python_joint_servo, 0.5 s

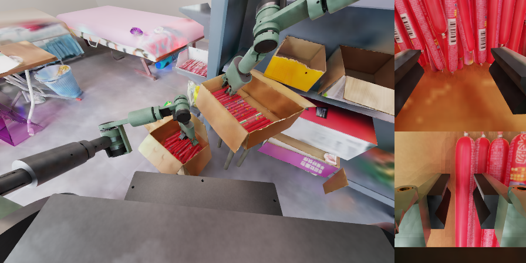R joints 42 91 -51 -80 108 33 150, 694 -86 487, 60 13 -79, -66 -47 -58, 21. L joints 32 92 -34 -76 -47 95 148, 562 90 191, 7 -6 -100, 67 74 0, 58. Torso joints 0. Base. Head 5 52. Camera 108 5 876, 61 6 -79, 9 -100 0
right.servo_j([0.728, 1.590, -0.899, -1.396, 1.880, 0.575, 2.622])
right.gripper.move(0.021)
left.servo_j([0.564, 1.606, -0.587, -1.321, -0.823, 1.653, 2.578])
left.gripper.move(0.058)
torso.move(0.000)
base.move(0.000, 0.000, 0.000)
head.move(0.087, 0.906)

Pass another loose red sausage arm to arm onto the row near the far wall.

right.servo_j([0.793, 1.495, -0.776, -1.337, 2.104, 0.829, 2.322])
right.gripper.move(0.039)
left.servo_j([0.598, 1.636, -0.549, -1.215, -0.792, 1.548, 2.612])
left.gripper.move(0.024)
head.move(0.085, 0.904)
